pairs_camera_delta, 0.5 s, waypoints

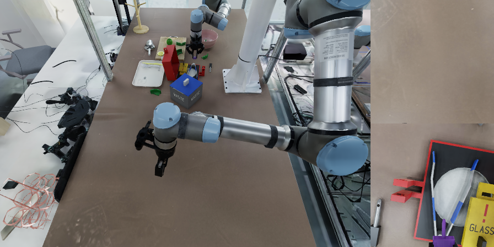R 71 -503 1454, 0 55 83, -100 5 -4, 25. L -85 165 781, -11 62 78, 24 -74 62, 87. Camera 1005, 0 -58 -81

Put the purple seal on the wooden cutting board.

R: position x=+56 y=-70 z=+2 rotation rx=+2.2 ry=+24.7 rz=+28.0 grip=-25 | L: grip=+1
